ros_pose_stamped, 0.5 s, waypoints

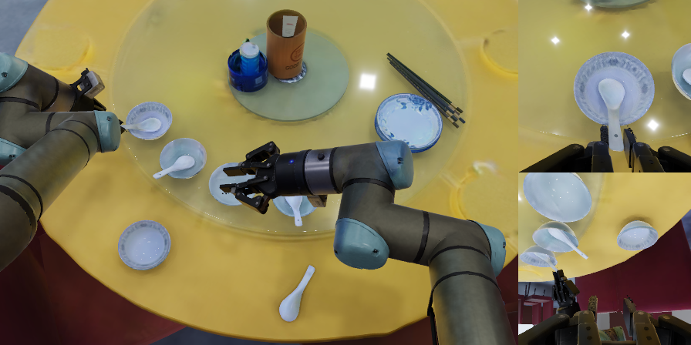R 449 96 262, -1 87 -50, -100 0 1, 31. L 611 421 104, 31 -34 -89, -74 -67 0, 19. Camera 84 -37 1003, 47 10 -88, 21 -98 0
right_pose: {position: {x: 0.4490, y: 0.0955, z: 0.2620}, orientation: {x: -0.612, y: 0.612, z: 0.357, w: 0.351}}
right_gripper: {position: 0.0310}
left_pose: {position: {x: 0.6107, y: 0.4209, z: 0.1043}, orientation: {x: 0.889, y: -0.392, z: 0.215, w: 0.094}}
left_gripper: {position: 0.0194}

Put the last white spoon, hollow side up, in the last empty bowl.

right_pose: {position: {x: 0.4490, y: 0.0956, z: 0.2619}, orientation: {x: -0.613, y: 0.612, z: 0.357, w: 0.351}}
right_gripper: {position: 0.0304}
left_pose: {position: {x: 0.6025, y: 0.4298, z: 0.1460}, orientation: {x: 0.890, y: -0.392, z: 0.214, w: 0.095}}
left_gripper: {position: 0.0297}
